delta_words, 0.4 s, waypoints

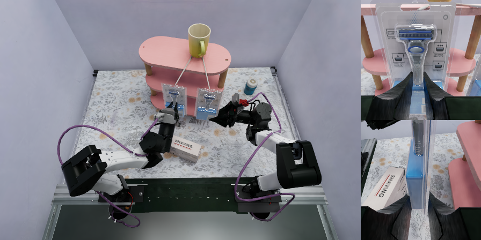R 122 741 454, -98 -5 17, 17 2 99, 20. L -41 667 470, 20 -32 93, 98 0 -21, 15. Camera 949, -2 86 51, 100 2 0

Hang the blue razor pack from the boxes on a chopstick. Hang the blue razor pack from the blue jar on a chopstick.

R tipaway 1 close 12 L right 1 down 5 away 1 tipleft 1 close 15
